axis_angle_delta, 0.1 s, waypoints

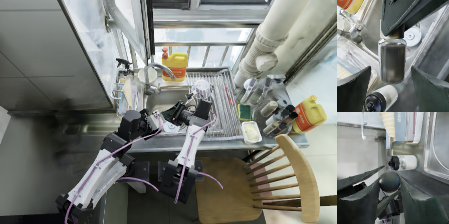R 214 -51 186, 57 76 -30, 4 -39 -92, 35. L 189 14 168, 64 -56 -52, -77 -49 -41, 70. Camera -193 -47 962, 48 -3 -88, -3 -100 2

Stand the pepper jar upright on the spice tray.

right position: 0.7 -1.4 1.0; rotation: -0.11 -0.97 -0.20 1.6; gripper: 0.0
left position: -0.8 1.2 0.4; rotation: 0.32 -0.95 -0.03 0.4; gripper: 7.1
